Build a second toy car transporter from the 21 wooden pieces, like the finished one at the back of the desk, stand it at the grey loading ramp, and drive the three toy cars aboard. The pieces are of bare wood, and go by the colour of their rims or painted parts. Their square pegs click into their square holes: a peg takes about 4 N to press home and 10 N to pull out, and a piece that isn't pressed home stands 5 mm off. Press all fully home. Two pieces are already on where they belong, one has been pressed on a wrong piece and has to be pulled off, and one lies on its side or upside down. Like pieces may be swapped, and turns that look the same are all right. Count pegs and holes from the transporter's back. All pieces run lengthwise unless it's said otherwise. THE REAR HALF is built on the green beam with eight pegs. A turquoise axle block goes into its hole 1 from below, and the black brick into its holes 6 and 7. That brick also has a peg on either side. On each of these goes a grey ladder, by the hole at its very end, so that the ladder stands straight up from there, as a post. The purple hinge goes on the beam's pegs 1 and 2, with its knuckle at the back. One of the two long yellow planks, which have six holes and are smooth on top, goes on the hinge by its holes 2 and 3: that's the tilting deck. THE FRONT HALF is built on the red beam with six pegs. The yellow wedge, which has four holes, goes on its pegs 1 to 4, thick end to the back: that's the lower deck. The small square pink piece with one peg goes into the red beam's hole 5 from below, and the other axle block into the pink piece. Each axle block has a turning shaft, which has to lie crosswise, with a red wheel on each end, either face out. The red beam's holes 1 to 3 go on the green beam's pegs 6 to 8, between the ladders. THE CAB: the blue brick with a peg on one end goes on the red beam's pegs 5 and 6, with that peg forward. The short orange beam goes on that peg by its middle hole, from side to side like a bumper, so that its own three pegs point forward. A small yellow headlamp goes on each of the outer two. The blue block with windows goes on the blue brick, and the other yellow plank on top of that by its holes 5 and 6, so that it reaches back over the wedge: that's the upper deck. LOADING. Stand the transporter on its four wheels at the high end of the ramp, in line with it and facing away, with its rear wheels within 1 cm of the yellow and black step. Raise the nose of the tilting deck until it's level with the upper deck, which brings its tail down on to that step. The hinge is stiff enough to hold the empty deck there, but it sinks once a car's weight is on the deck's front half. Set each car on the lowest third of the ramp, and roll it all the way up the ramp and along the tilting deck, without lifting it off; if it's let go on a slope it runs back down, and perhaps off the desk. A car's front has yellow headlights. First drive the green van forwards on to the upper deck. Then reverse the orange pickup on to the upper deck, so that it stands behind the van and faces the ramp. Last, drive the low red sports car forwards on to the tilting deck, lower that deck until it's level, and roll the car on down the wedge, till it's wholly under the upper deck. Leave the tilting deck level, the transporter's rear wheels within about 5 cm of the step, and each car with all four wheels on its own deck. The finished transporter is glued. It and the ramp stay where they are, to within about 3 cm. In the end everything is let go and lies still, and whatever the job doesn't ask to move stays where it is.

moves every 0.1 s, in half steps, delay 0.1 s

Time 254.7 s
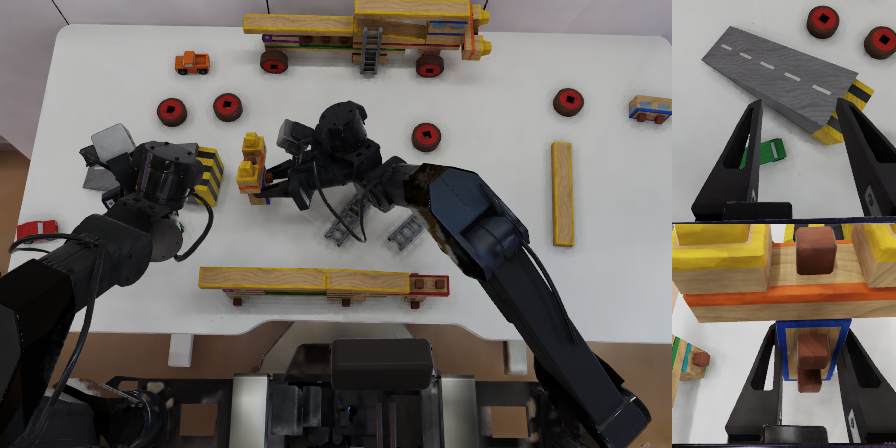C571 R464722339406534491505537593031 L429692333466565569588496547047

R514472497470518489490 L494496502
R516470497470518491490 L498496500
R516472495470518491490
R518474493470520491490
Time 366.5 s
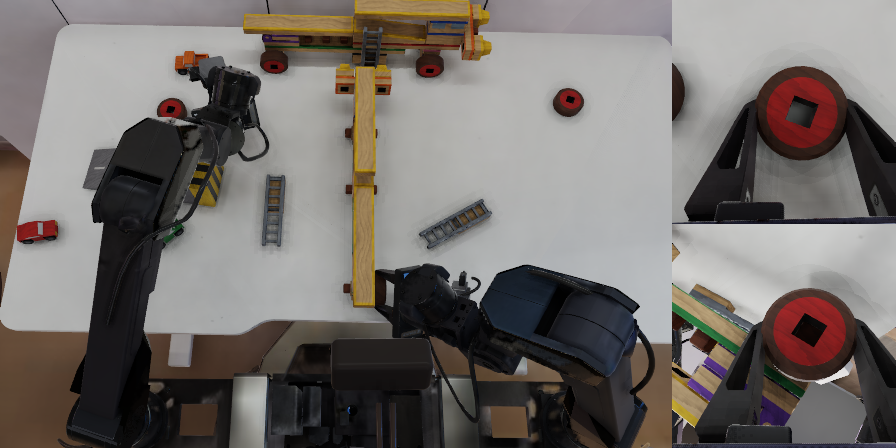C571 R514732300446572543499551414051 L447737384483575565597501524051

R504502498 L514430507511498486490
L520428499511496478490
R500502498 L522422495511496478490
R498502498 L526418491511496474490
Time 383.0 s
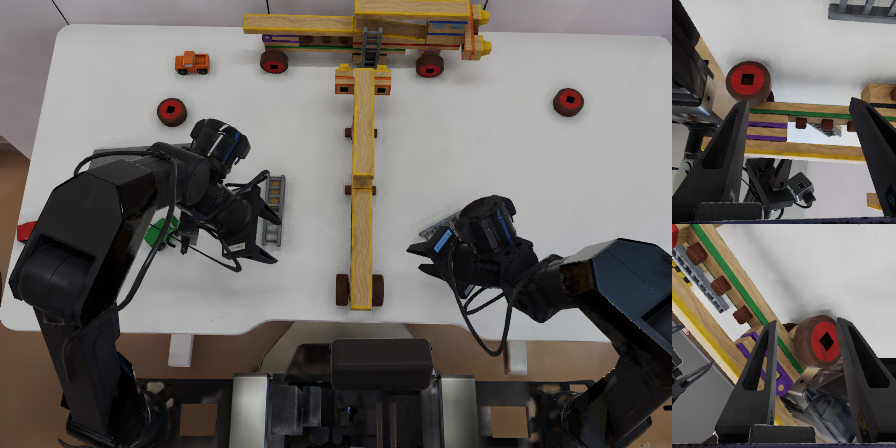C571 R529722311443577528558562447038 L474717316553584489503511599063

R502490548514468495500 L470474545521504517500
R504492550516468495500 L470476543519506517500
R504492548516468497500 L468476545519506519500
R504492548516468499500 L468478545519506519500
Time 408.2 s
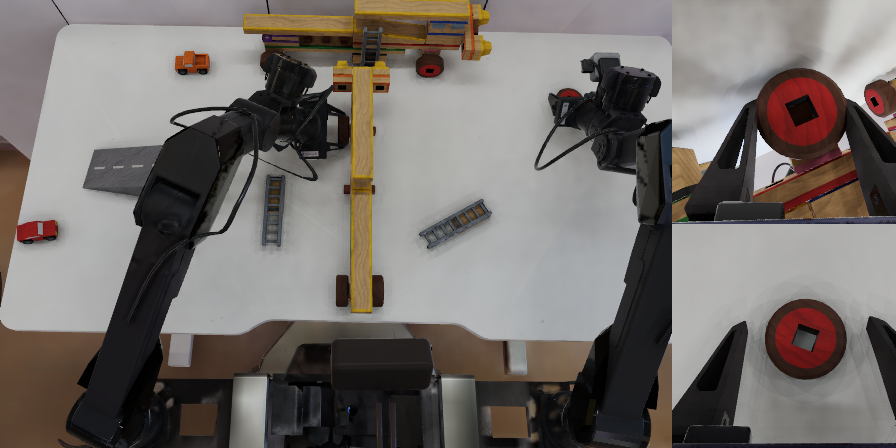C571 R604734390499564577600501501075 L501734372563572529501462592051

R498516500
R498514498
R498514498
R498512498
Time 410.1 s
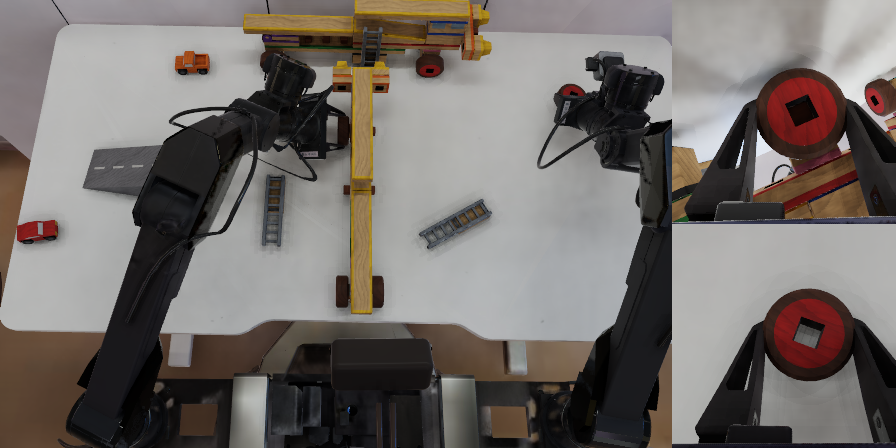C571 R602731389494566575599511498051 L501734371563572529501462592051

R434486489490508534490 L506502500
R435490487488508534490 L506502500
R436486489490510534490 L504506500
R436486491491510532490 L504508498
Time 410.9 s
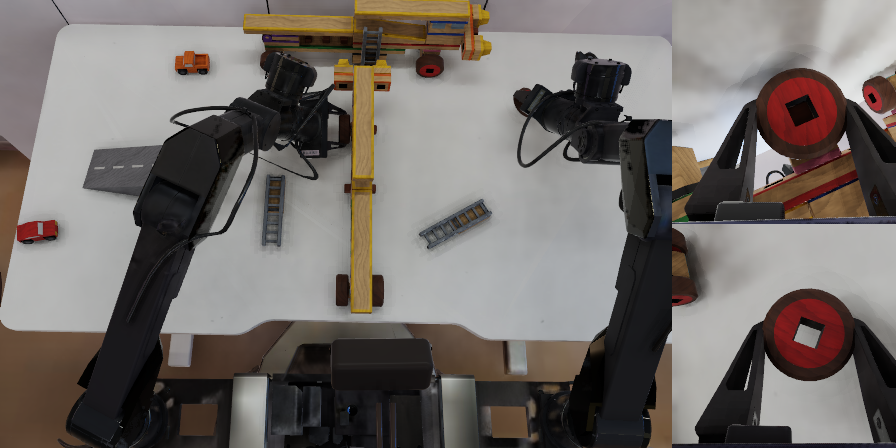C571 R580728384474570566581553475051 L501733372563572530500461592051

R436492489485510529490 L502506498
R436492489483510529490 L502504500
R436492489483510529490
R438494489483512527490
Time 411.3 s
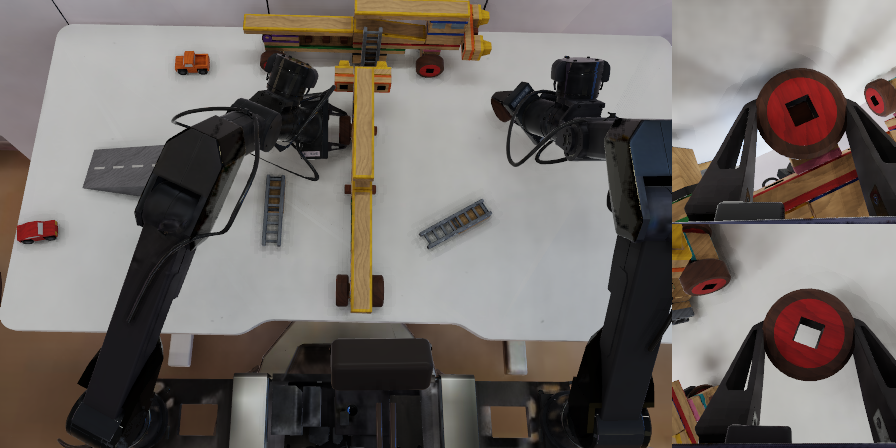C571 R569728381464571560564566461051 L501734372563572529501462592051

R436498489481512527490
R435500487479510527490
R436500489479510527490
R439506487477510525490
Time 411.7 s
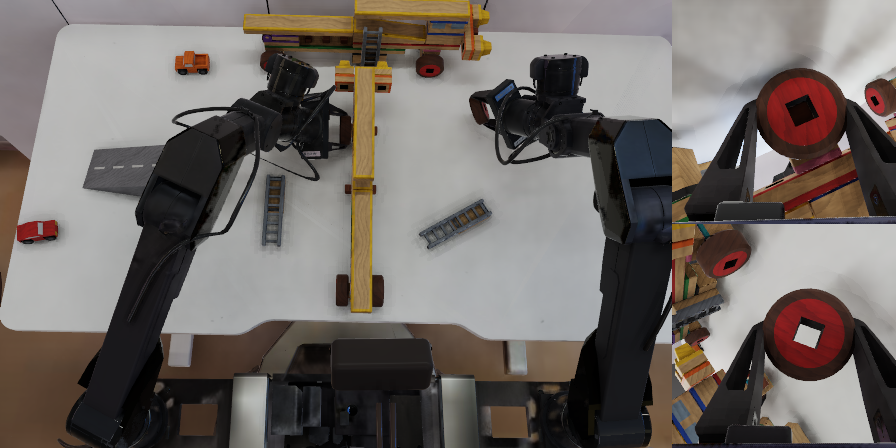C571 R558727379456571554546570445051 L502734372563572529501462592051

R439508487475512523490
R437508487475512523490
R437506487475510523490
R439508485473510521490
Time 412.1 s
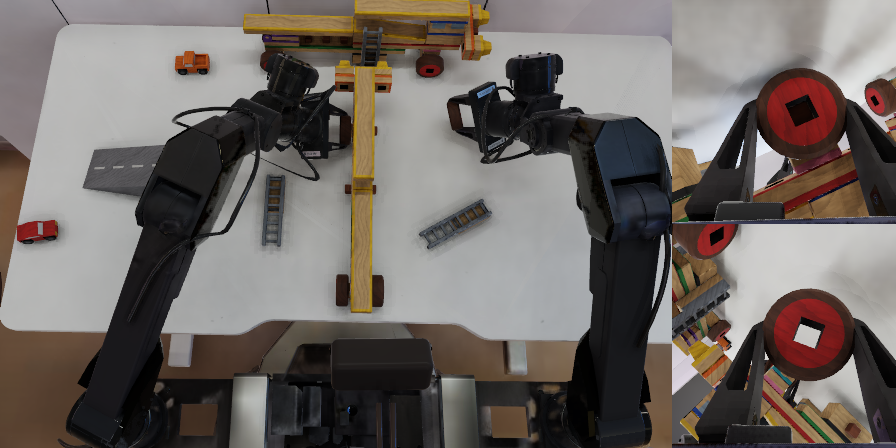C571 R547729377448572546527565429051 L502734372563572529501462592051

R439510485473512521490
R437510487473512521490
R437512485471512519490
R458508490483506511490
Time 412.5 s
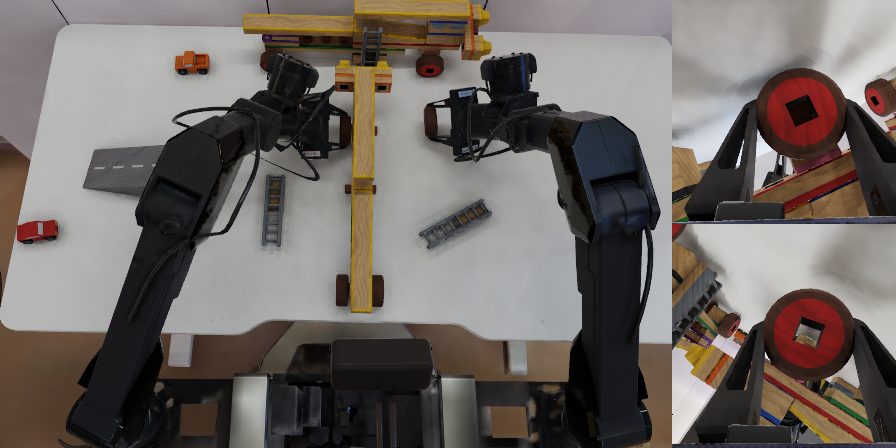C571 R537730374441572538510552415051 L502734372563572529501462592051

R464508492488504507490
R464508492484506509490
R460508492484504509490
R466508492488502507490
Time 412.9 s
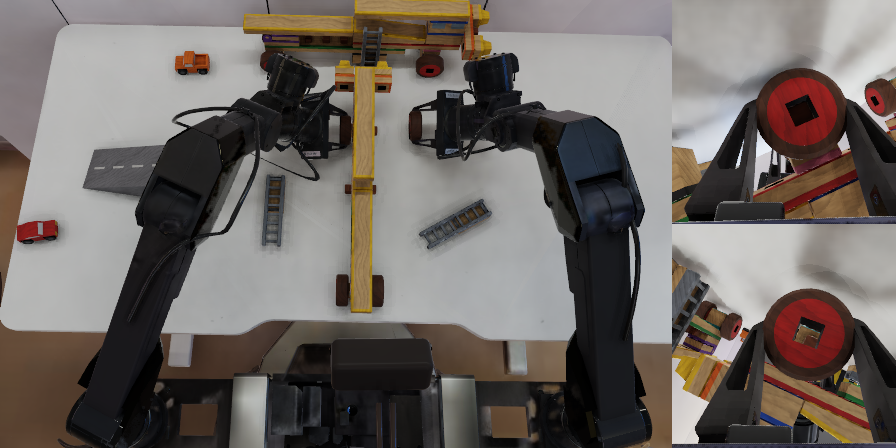C571 R531732373438572532502542409051 L502734372563572529501462592051

R474504495494502504490
R478502497
R476500497
R476500499
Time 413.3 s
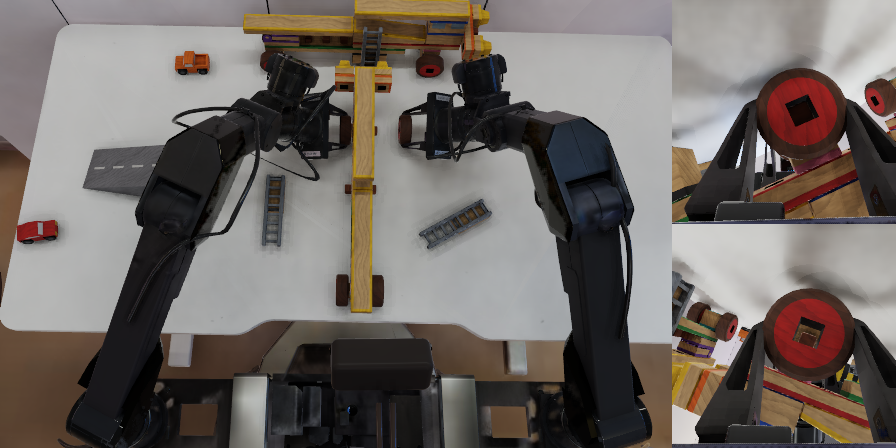C571 R527733372436571530499538407051 L502734372563572529501462592051

R478500499500500500490
R478500499
R482500499
R488500499
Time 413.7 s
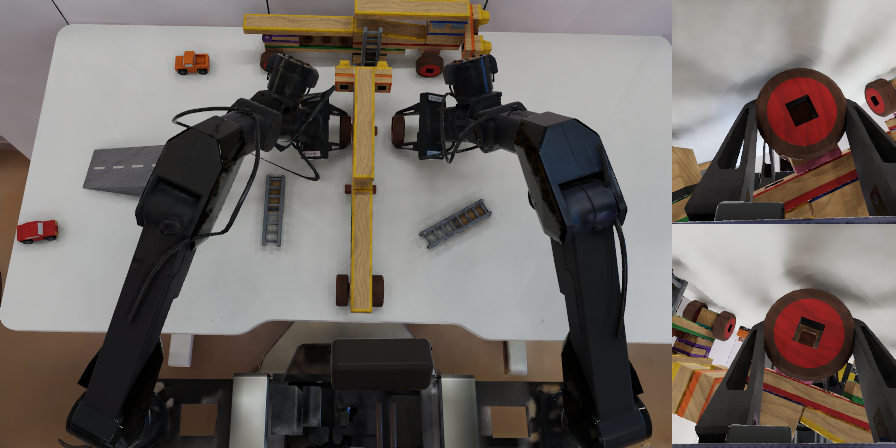C571 R524733371436571529499537407051 L502734372563572529501462592051

R494500500
R494498502
R494498502
R494500500
hold
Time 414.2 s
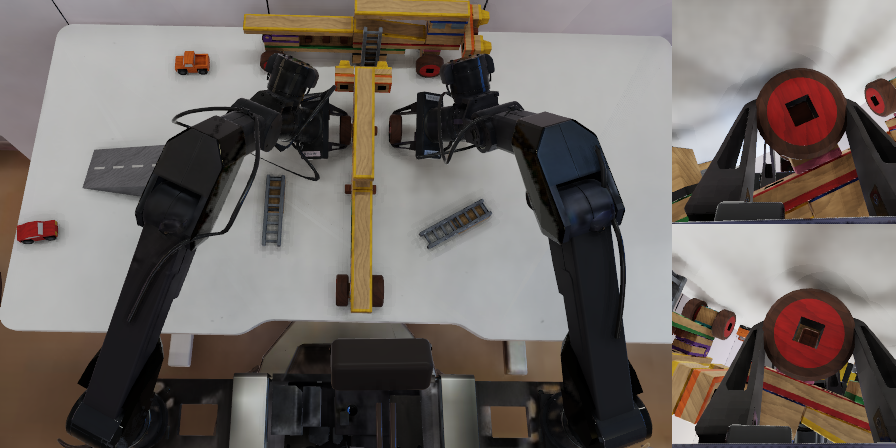C571 R523733372436571530499538407051 L502734372563572529501462592051

hold
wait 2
R490502500498498502490
R480504499498496504490
R476504499
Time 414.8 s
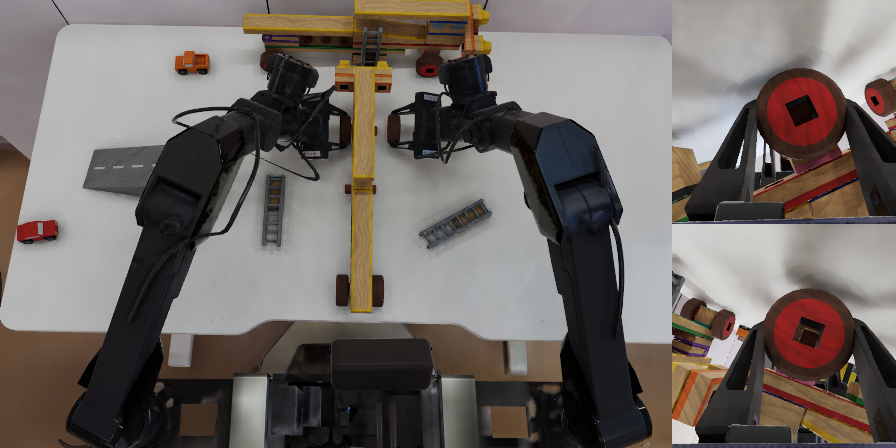C571 R522733372436571529499538407051 L502734372563572529501462592051

R478504497
R482500499
R484498499
R484498499
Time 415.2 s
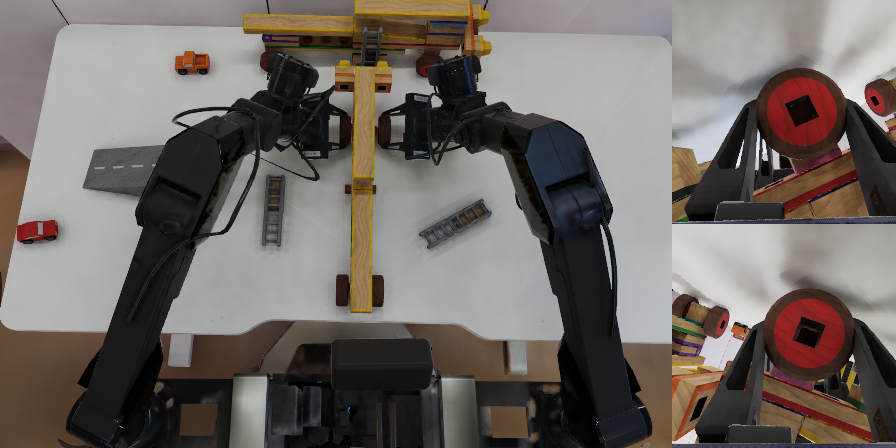C571 R518734372435570528500537407051 L502734372563572529501462592051

R484500499
R482498499
R486498499
R488498499
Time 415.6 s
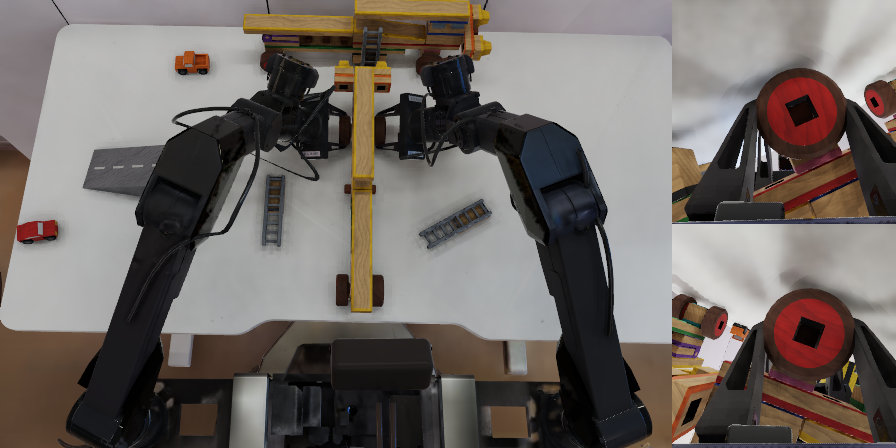C571 R516734372435571528500537407051 L501734372562572530500462592051

R492498500
R492498498 L504498498
R492498498 L502498498
R492498498 L502498498
R492498498
R494498498 L502498498
R494498500
R496498500
R496498500
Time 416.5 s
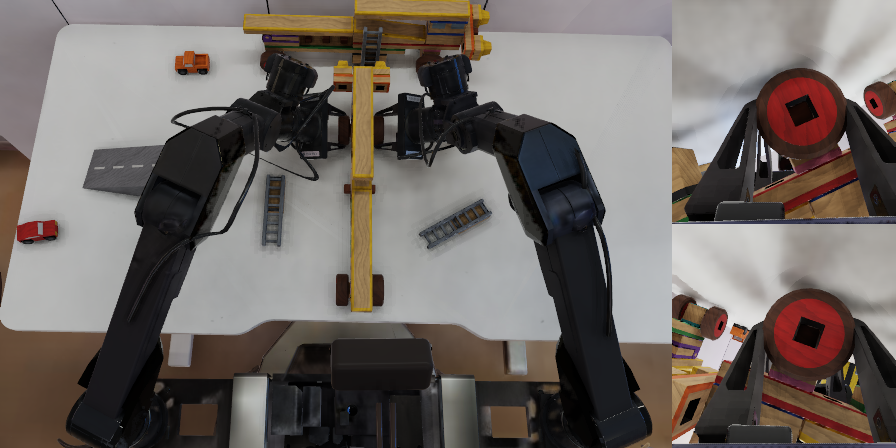C571 R515734372436571528500537407051 L501735372562572530500462593051

L504498498
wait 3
R490496498502498502490 L510496496500504500490
R480494493502496502490 L516494493502504498490
R476494491502496506490 L520494491502506498490
R470492489501494512490 L527492489502508496490
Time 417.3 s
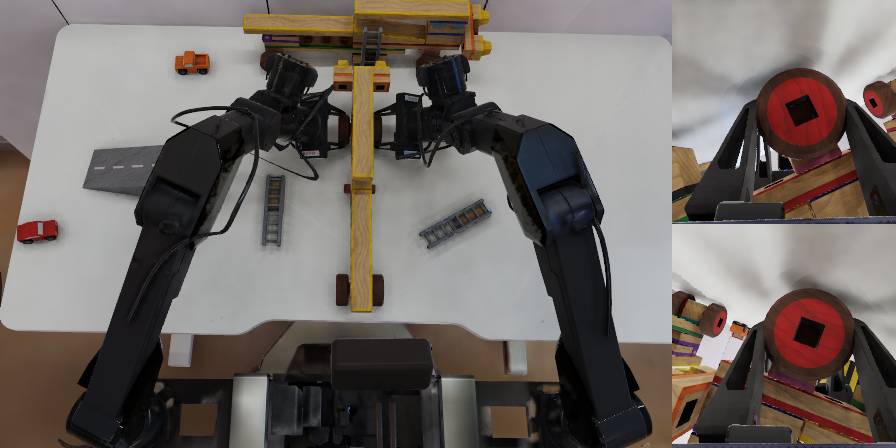C571 R514734372435570528500537407051 L501734372562572530500462593051

R472494491502496504490 L527492489502506496490
R474494491502498492490 L527490489502506496490
R474492491502492494490 L527492489502506496490
R474492489502484502490 L529490489500508494490
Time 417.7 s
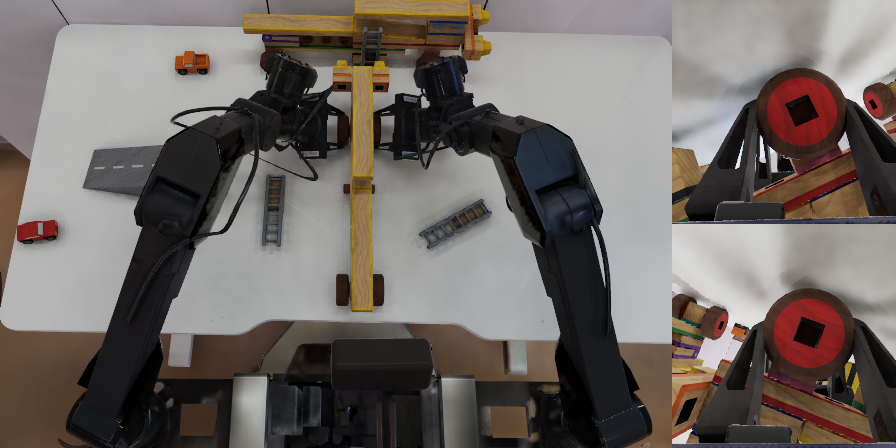C571 R514734372437572529499537407051 L501735372562573530500462592051

R474492489502488508490 L529492489502508494490
R474492491502496508490 L528490491502508494490
R474492489502496506490 L528490491502508494490
R476494489502494504490 L529490489502508496490
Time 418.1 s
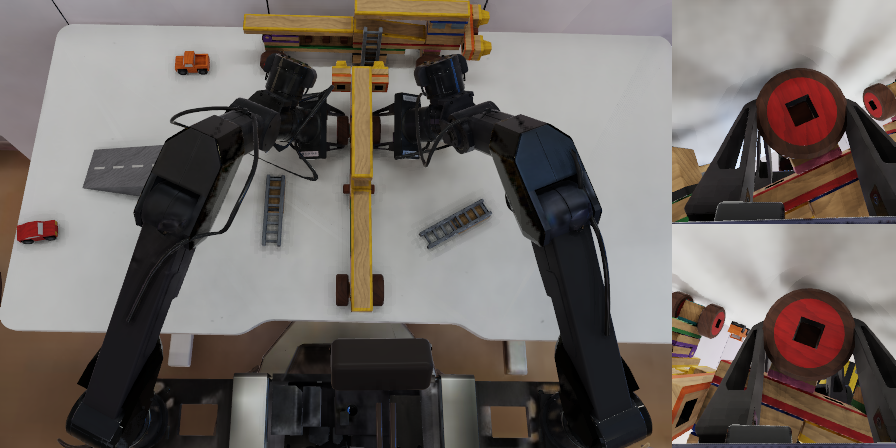C571 R514734372435571528500537407051 L500735372562573530500462593051

R476494489502494502490 L529490489502508496490
R476494489502494502490 L529490489502508494490
R488496491500496502490 L522494493502506496490
R496498494500498500490 L516496497502504496490
R502500496 L512498497500502498490
R506502498500500500490 L510498498
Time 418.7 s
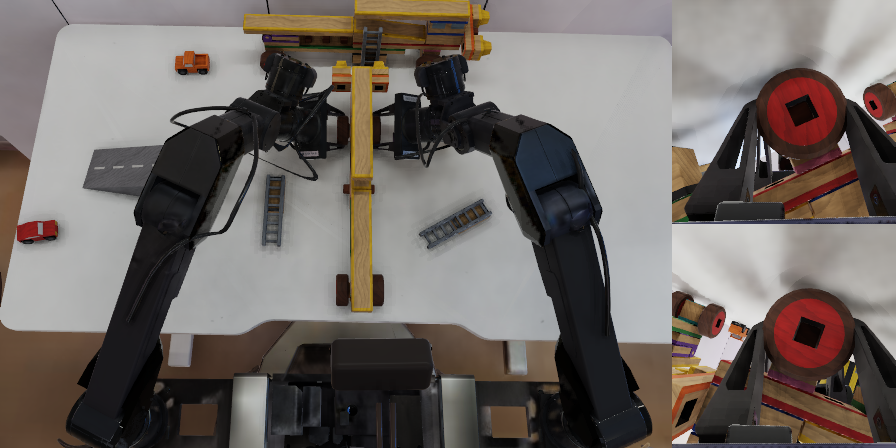C571 R514734372435571528500537407051 L500735372562573530500462593051

R506500498 L510498498
R510502500 L504498500
R514502501498502498490 L496500502500500500490
R516502501 L494502502
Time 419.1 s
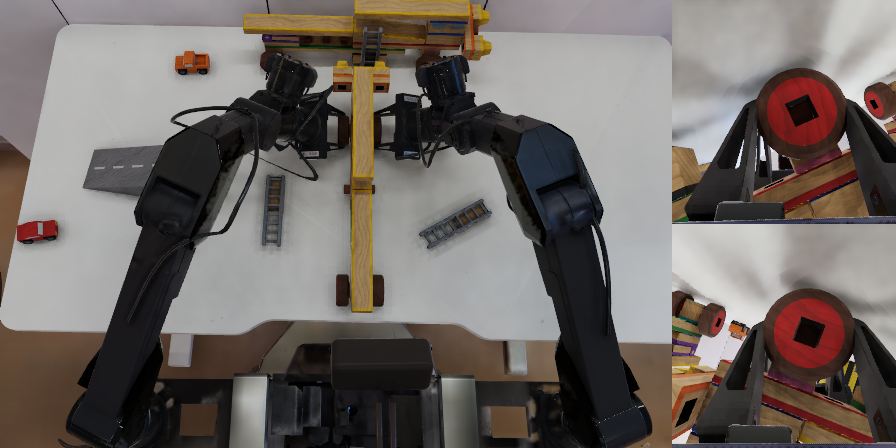C571 R514734372435570528500537407051 L501734372562573529500463593051

R520504503 L492502504
R522504505 L486502503
R522502505 L486502503
R522504505 L486504505
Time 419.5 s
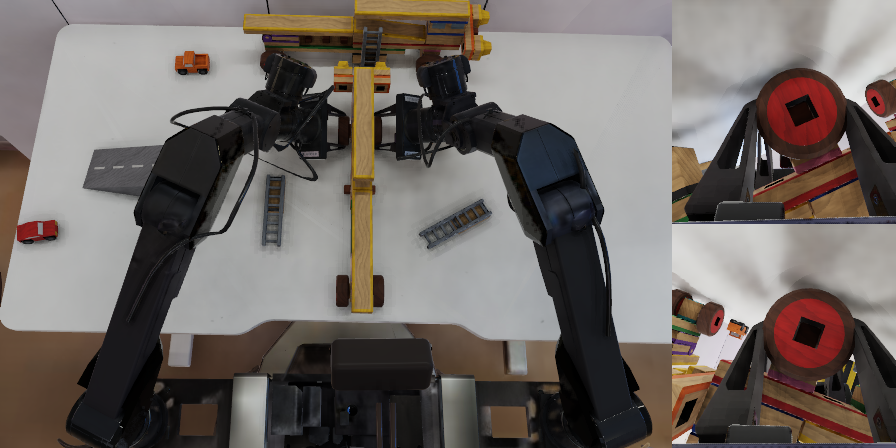C571 R514734371434570527501537407051 L501734371563572529501462593051

R520504505498506498490 L488504505
R520504505498506498490 L488504505
R520504505 L488504505
R520504505 L488504505
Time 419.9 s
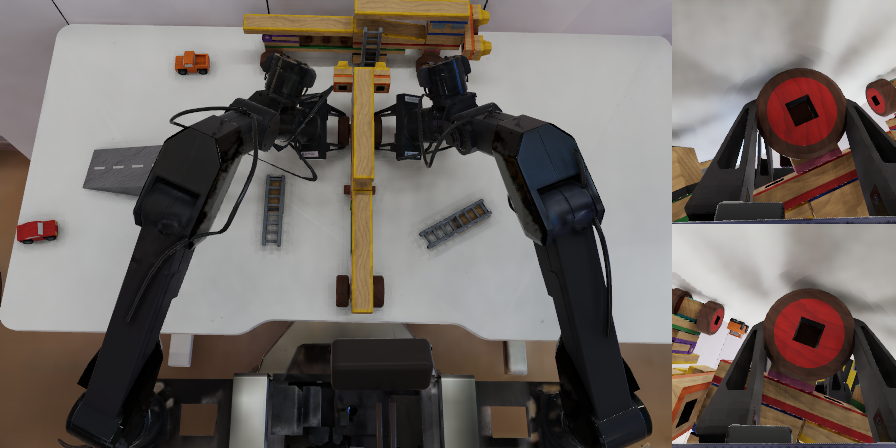C571 R514734371434570527501537407051 L501734371563572529501462593051

R518504505 L488504505
R516504505 L490504504
R514504505 L490506504
R514504505 L492506504
R512504505 L492504502
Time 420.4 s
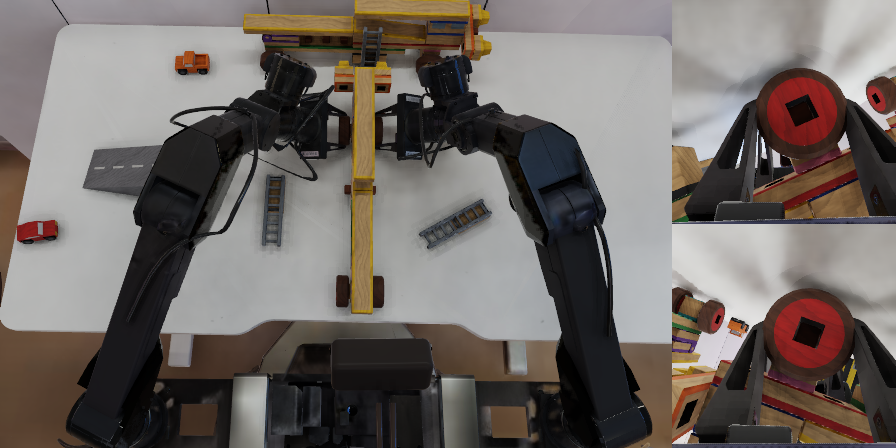C571 R514734371434570527501537407051 L501734371564572528501462593051

R512504505 L492504502
R510504504 L492506502
R510504504 L492506502
R510502504 L492504502
R508502502 L492504502
R508502502 L494504502
R508502504 L494504502
R508504504 L492504502
R508502504 L492504502
R508502504 L494504502
R508502504 L494504502
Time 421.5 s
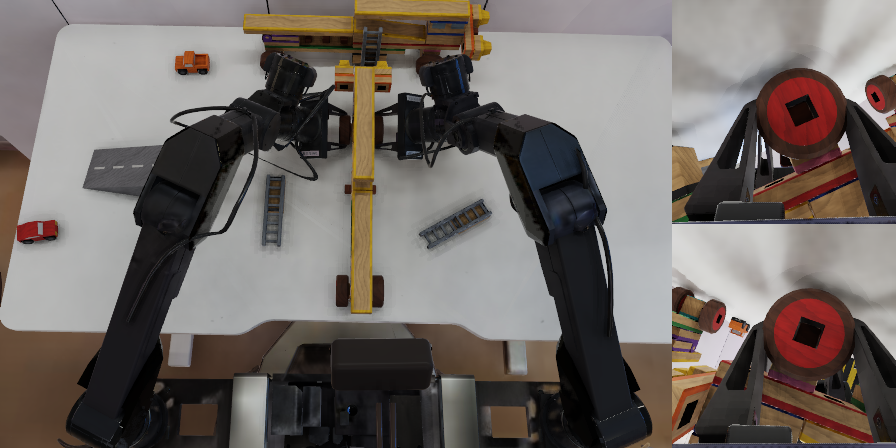C571 R515733371434570528501537407051 L501734372564571529501462592051

R508502504 L492504502
R504502502 L498502502
R498500502500500498490 L504500500
R492500500 L508502498
R492502502 L508502498
R492504500 L506504498
R492504498 L506506496
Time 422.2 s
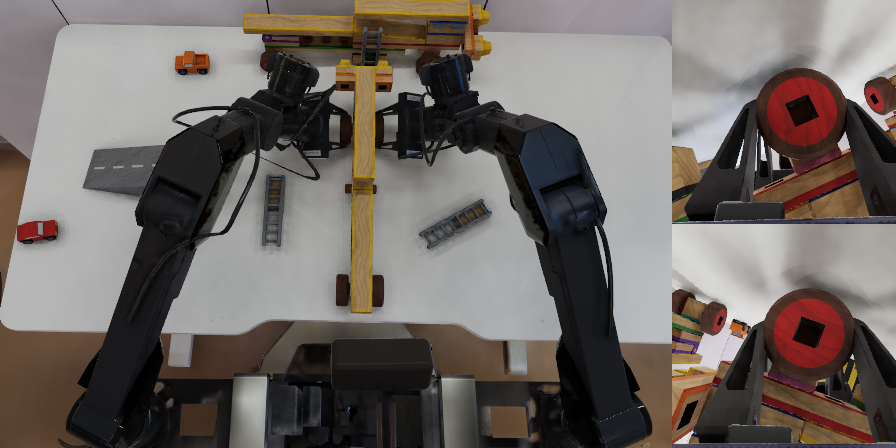C571 R515733371435570528500537407051 L502734372563572529501462592051

R492504498 L506504496
R492502500 L504504496
R492502500 L504504496
R492500500 L504504496
R494500498 L504502496
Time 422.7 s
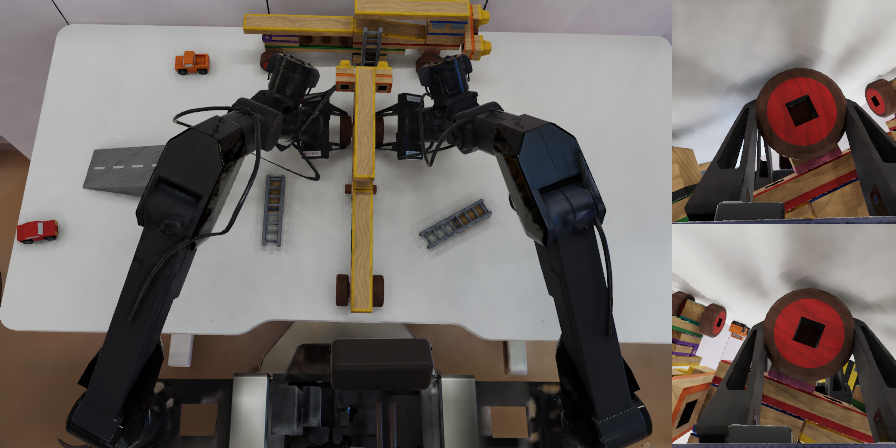C571 R515734371435571528500537407051 L502734372563572529501462592051

R494500498 L504500496
R494498500 L506500496
R494498498 L504500498
R496500498 L504500498
R496500498
R496498500
R496498500
R496500498
R496500498
hold
R498500500500498502517 L500500500500502500517
R498500500500498502517 L500500500500502500517
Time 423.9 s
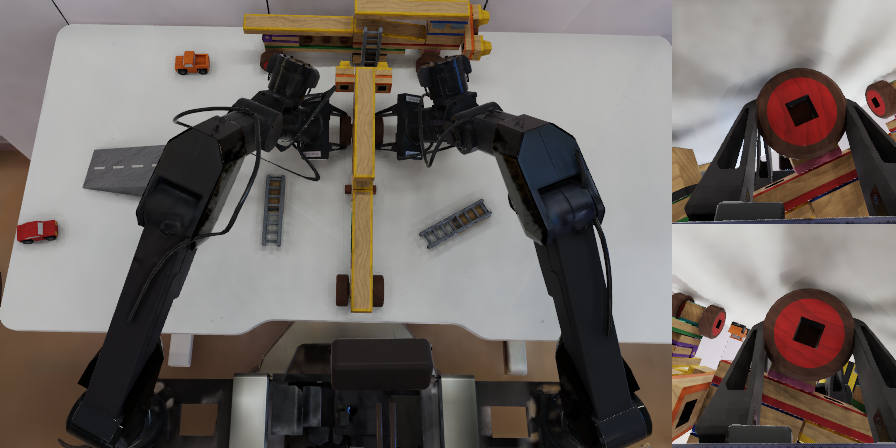C571 R515734371435571528500537407052 L502735372562572529501462593052

R498500500500500502515 L502500500500500498515
L500504498
R500496498 L498506496
L498504496
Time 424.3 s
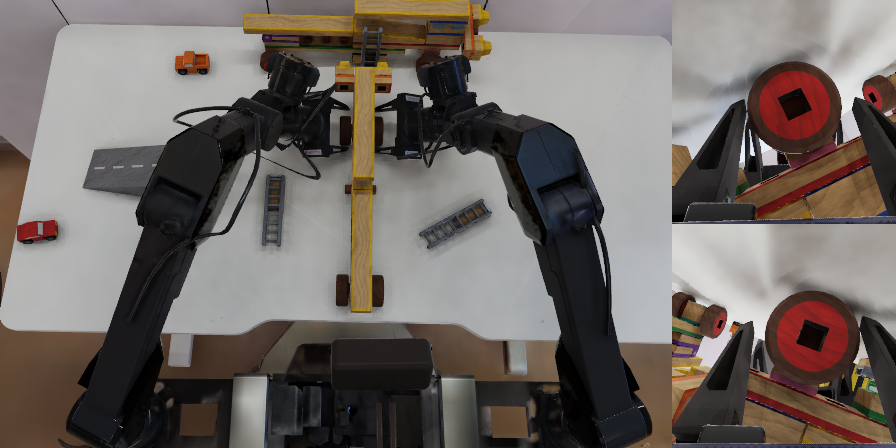C571 R515735372435570528500537407067 L502734372563571530501461592067

hold
R514492497 L480480491
R528486493498500498500 L461458482
R528486497 L466458488
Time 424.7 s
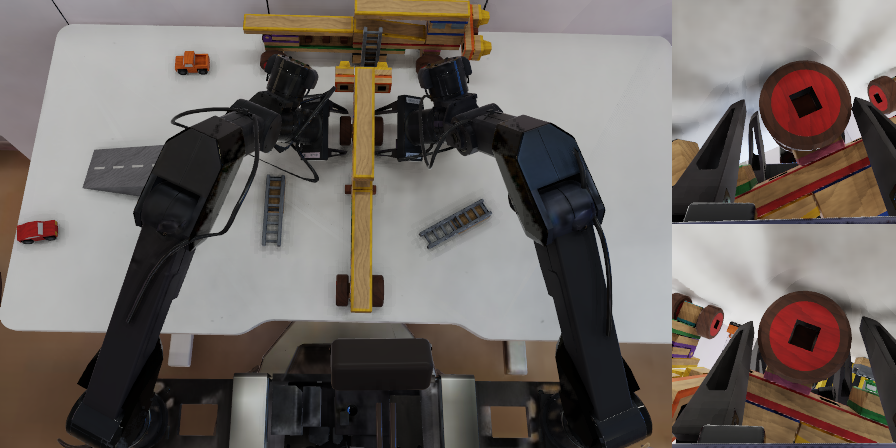C571 R515735371435571527501536407067 L501733370563572528501462593067

R530484499 L464452488508506500500
R530488493500500496500 L463452476512516503500
R526492495 L469464481508512502500
R524488493500504492500 L480472491514514501500
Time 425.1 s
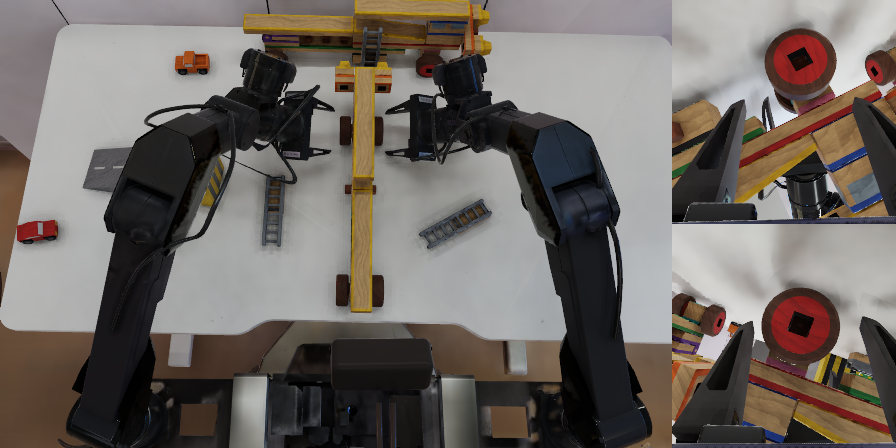C571 R520732370436572527502536407067 L494724367565571528508457590067

R525490485499504484500 L493486488520524503500
R527488481497504480500 L497494486522528503506
R523486483499502482500 L499492488524528503506
R519488483499500482500 L500492490526528501500
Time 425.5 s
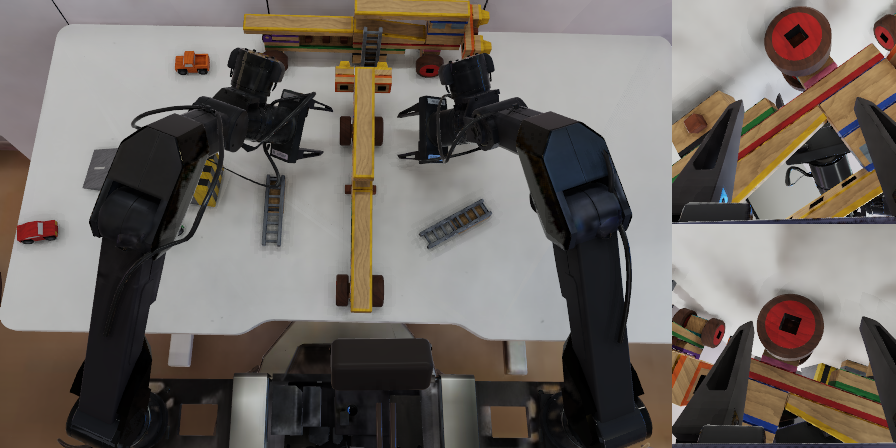C571 R526731367445579527502534406067 L493721364568568526524445580071

R517490481499500482500 L500494490526528501500
R513490481499500482495 L498498490526526503500
R513488483499500482495 L498498490526526503500
R513488483499500482495 L501496488526526501500
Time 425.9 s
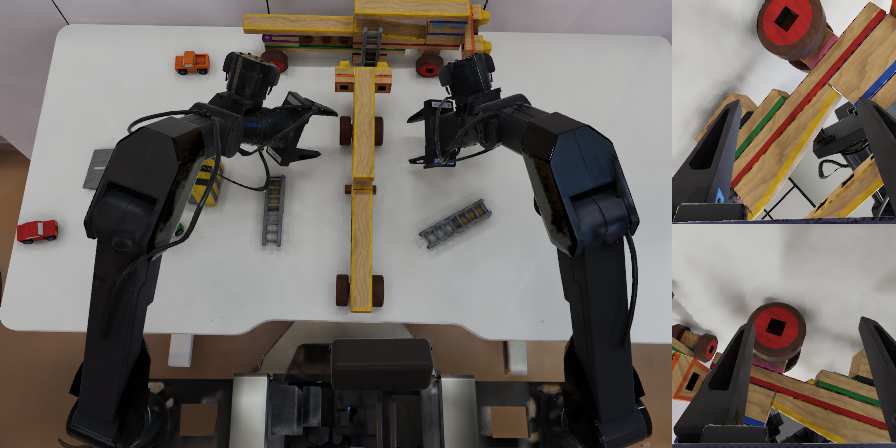C571 R530730364455586526506532406064 L494719362572565524540432562072

R513490483501500482500 L500496490526526501500
R513488485501500482500 L501498488526526501500
R511488482499500482500 L500498490528526501500
R513492483499498482500 L499500488528524499500
